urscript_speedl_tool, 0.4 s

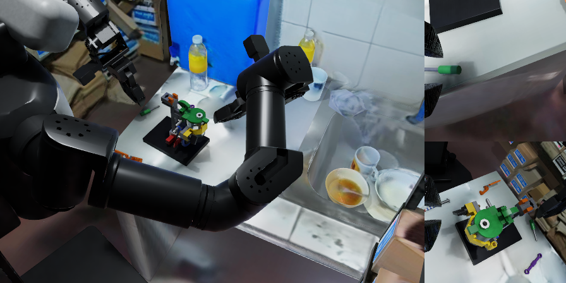R 20 841 801, -59 78 24, 75 40 54, 15. L -234 1010 1042, 26 96 -4, -64 20 74, 30. Camera 1068, 0 76 65, 100 0 0

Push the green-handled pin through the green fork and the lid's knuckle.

speedl(in_tool([0.000, 0.000, 0.000, 0.00, 0.00, 0.00]), a=5) # right
rq_move(214) # right
speedl(in_tool([0.000, -0.003, 0.093, 0.00, 0.01, 0.00]), a=5) # left
rq_move(173) # left
